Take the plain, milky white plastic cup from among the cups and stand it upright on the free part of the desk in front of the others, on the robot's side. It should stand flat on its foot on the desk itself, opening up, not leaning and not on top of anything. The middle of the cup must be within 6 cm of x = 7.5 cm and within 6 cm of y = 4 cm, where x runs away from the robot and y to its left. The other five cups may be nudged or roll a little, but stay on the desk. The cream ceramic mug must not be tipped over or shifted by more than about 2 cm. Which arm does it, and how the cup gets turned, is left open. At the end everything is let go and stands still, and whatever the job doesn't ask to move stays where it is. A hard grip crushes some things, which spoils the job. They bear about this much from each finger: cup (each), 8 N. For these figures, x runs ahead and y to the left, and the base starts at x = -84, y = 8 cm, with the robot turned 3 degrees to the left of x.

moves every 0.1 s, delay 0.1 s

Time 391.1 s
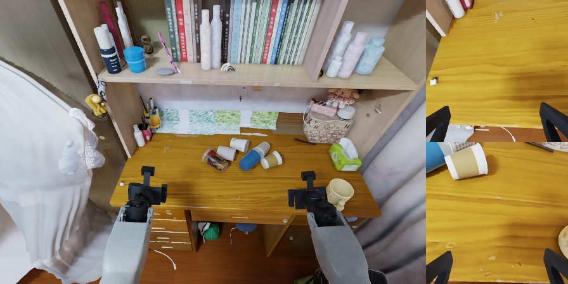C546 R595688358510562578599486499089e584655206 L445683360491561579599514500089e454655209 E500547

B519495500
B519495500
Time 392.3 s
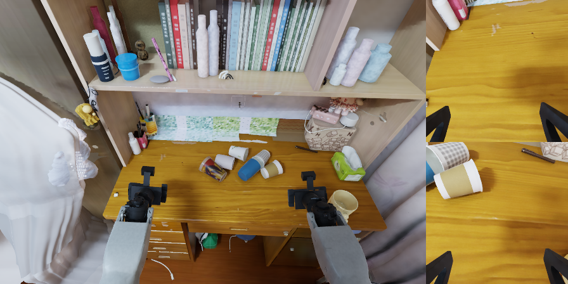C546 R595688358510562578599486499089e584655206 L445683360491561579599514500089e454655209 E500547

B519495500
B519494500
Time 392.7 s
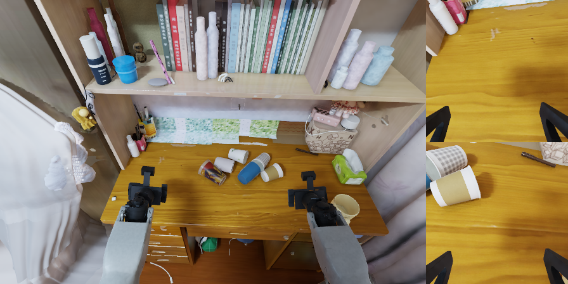C546 R595688358510562578599486499089e584655206 L445683360491561579599514500089e454655209 E500547

B519495500
B519495500
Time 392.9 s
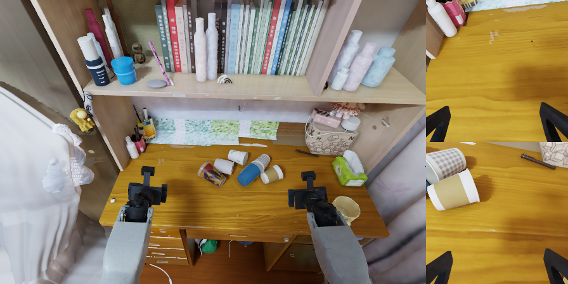C546 R595688358510562578599486499089e584655206 L445683360491561579599514500089e454655209 E500547

B519495500
B519495500
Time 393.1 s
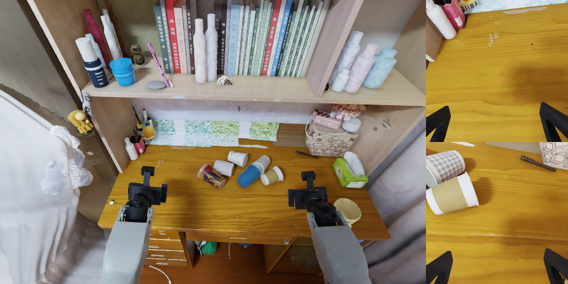C546 R595688358510562578599486499089e584655206 L445683360491561579599514500089e454655209 E500547

B519495500
B520495500
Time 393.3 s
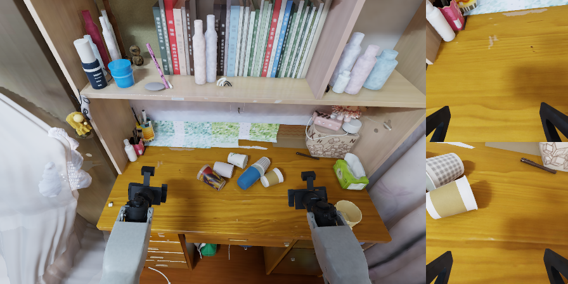C546 R595688358510562578599486499089e584655206 L445683360491561579599514500089e454655209 E500547

B520495500
B520495500
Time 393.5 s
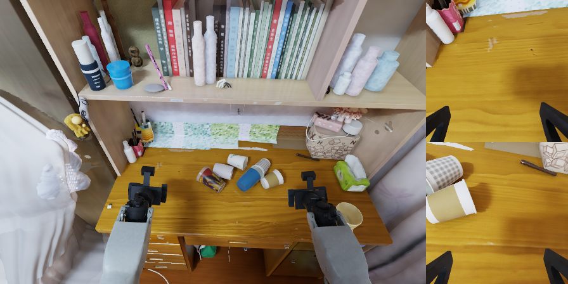C546 R595688358510562578599486499089e584655206 L445683360491561579599514500089e454655209 E500547

B519494500
B519494500
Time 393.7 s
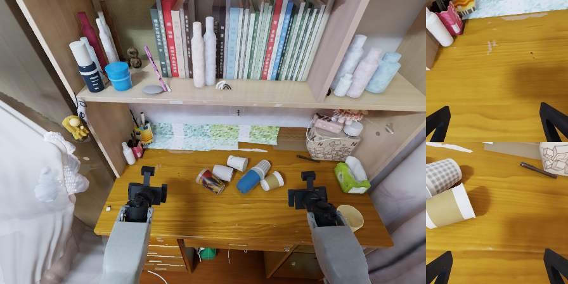C546 R595688358510562578599486499089e584655206 L445683360491561579599514500089e454655209 E500547

B519494500
B519495500
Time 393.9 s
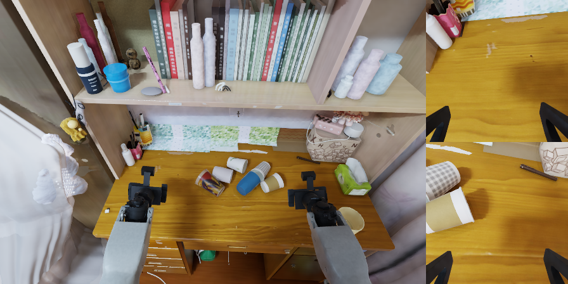C546 R595688358510562578599486499089e584655206 L445683360491561579599514500089e454655209 E500547

B519495500
B519495500
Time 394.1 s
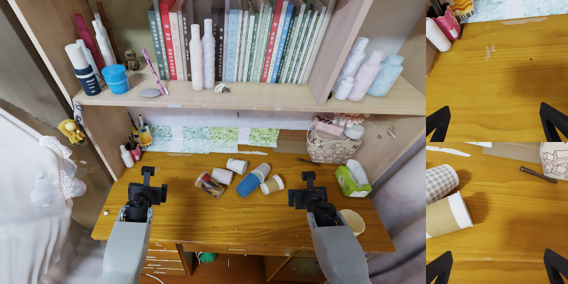C546 R595688358510562578599486499089e584655206 L445683360491561579599514500089e454655209 E500547

B519495500
B519495500
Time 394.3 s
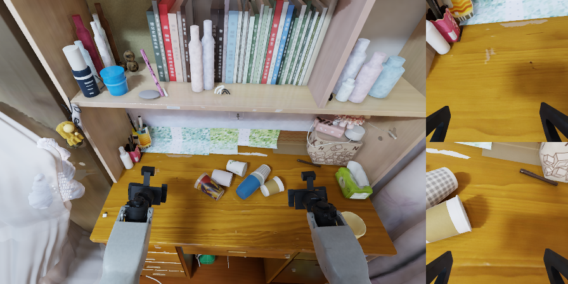C546 R595688358510562578599486499089e584655206 L445683360491561579599514500089e454655209 E500547

B519495500
B519495500
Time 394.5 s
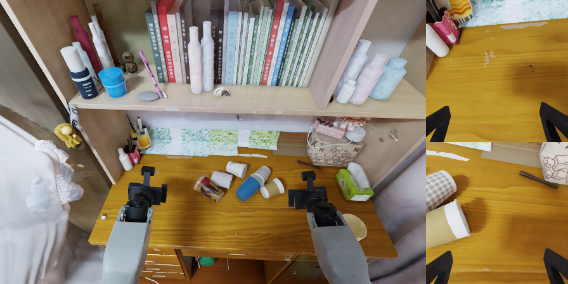C546 R595688358510562578599486499089e584655206 L445683360491561579599514500089e454655209 E500547

B519495500
B519494500
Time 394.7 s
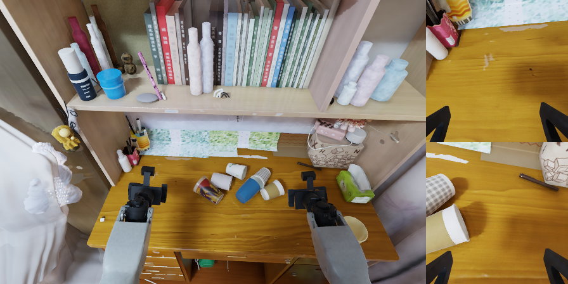C546 R595688358510562578599486499089e584655206 L445683360491561579599514500089e454655209 E500547

B520494500
B520494500
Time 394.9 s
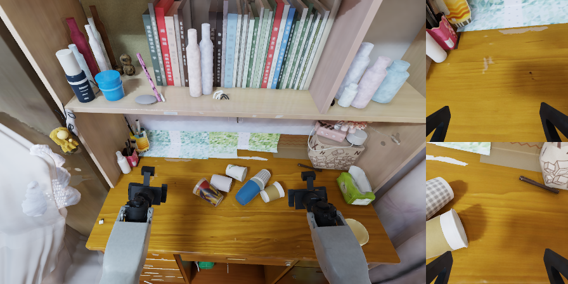C546 R595688358510562578599486499089e584655206 L445683360491561579599514500089e454655209 E500547

B520495500
B519495500
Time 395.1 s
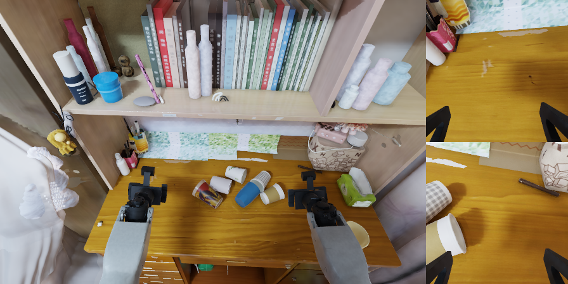C546 R595688358510562578599486499089e584655206 L445683360491561579599514500089e454655209 E500547

B514496500
B509496500
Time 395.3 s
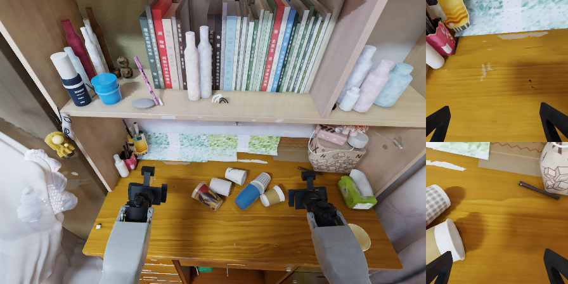C546 R595688358510562578599486499089e584655206 L445683360491561579599514500089e454655208 E500547

B505497500
hold
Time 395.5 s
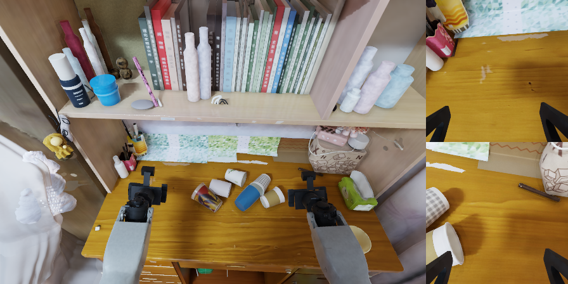C546 R595688358510562578599486499089e584655206 L445683360491561579599514500089e454655209 E500547

hold
hold
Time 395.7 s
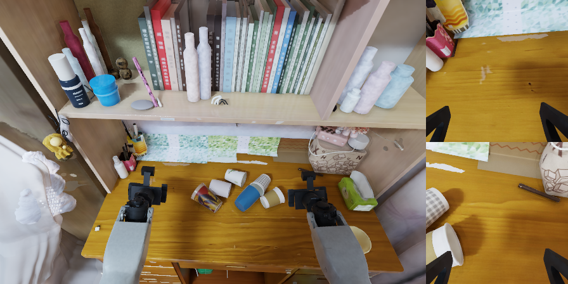C546 R595688358510562578599486499089e584655206 L445683360491561579599514500089e454655209 E500547

hold
L510499502498505503488
L520499504495510505488
L535498509492519509494
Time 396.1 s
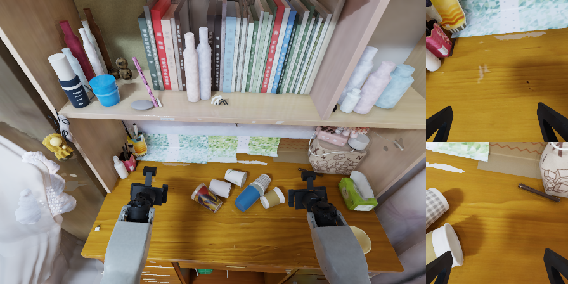C546 R595688358510562578599486499089e584655206 L448684360494563578599515496080e452655209 E500547

L538494513490523513500
L539493515489525515500
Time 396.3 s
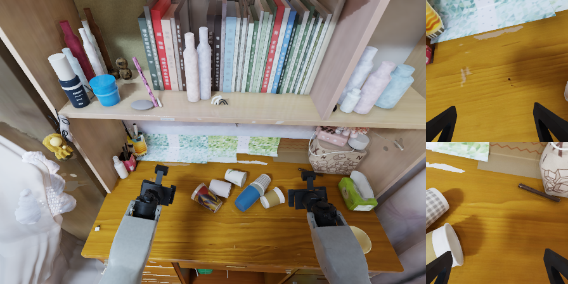C546 R595688358510562578599486499089e584655206 L458684361501568574596520480076e446653213 E500547

L537492517490524515500
L535492518491524514500
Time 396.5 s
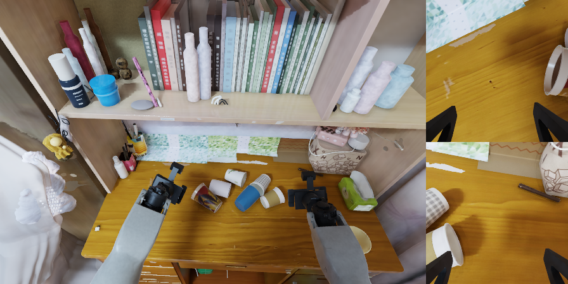C546 R595688358510562578599486499089e584655206 L468684362508574567588526461076e437651221 E500547

L534494518490524514500
L536496517489526515500e502485553
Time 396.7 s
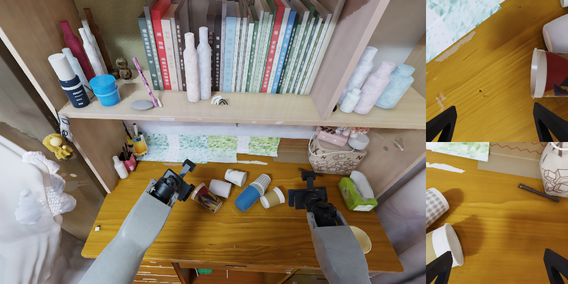C546 R595688358510562578599486499089e584655206 L475684364512579560578530445076e431647230 E500547

L543497517488527515500e501479561
L552499513486530515500e496471569
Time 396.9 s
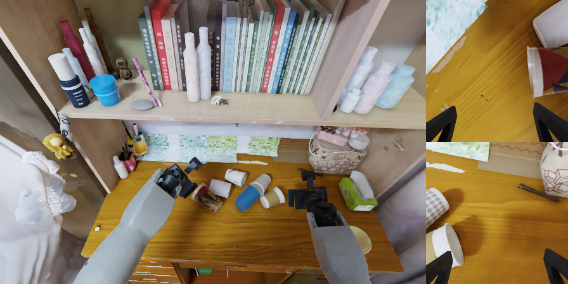C546 R595688358510562578599486499089e584655206 L480685367512584553566532433076e431645238 E500547

L545498516487530517500e497464573
L539499519487532519500e502460577
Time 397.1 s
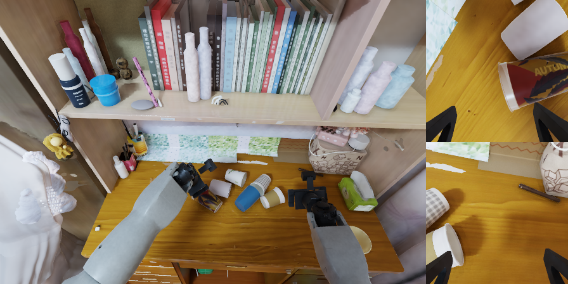C546 R595688358510562578599486499089e584655206 L491686366515589544553530421076e432642247 E500547

L537501520485534520500e511456579
L538504518484538522500e521455580
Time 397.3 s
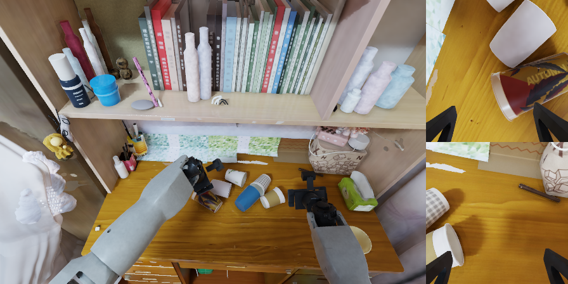C546 R595688358510562578599486499089e584655206 L496686368514592537540529413076e432638255 E500547

L539506517482540523500e532454579
L537507516481542524500e542453576
